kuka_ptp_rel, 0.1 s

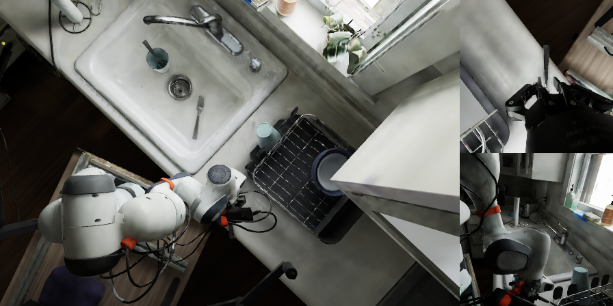R joints -46 1 -17 -158 -54 151 -48, 131 -353 220, -34 -23 -91, -58 82 1, 37. Camera 274 -294 1629, 3 2 -100, 42 -91 0

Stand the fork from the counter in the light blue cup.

PTP_REL {A1 -0.08, A2 0.35, A3 -0.04, A4 0.12, A5 -0.30, A6 0.23, A7 0.25}
GRIP(36.6)
